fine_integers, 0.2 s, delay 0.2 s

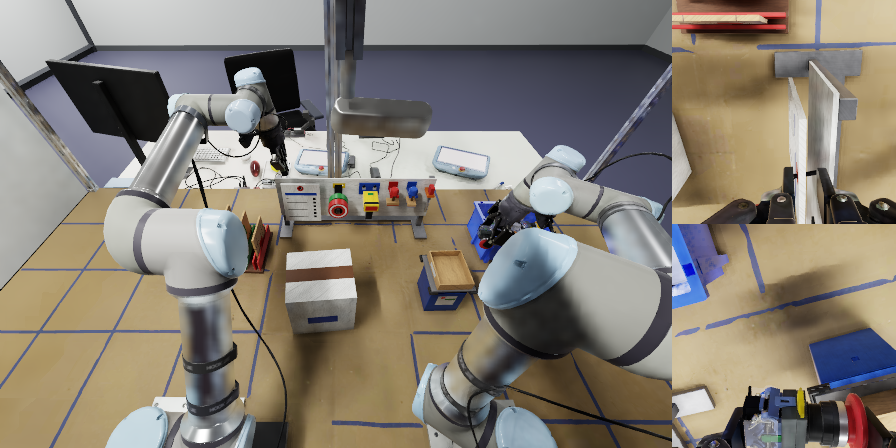R 523 -474 232, 4 25 -97, -97 24 2, 78. L 740 170 325, 1 -17 -99, 100 0 1, 17. Camera -70 -12 926, 68 1 -73, 0 -100 0
52349,-47434,23224,-18130,23226,2592,7826,74018,16975,32491,21270,21284,-1662,1749

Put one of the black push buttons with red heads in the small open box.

44658,-38657,20868,-21117,20603,2810,3834,74016,16978,32509,21275,21286,-1663,1772
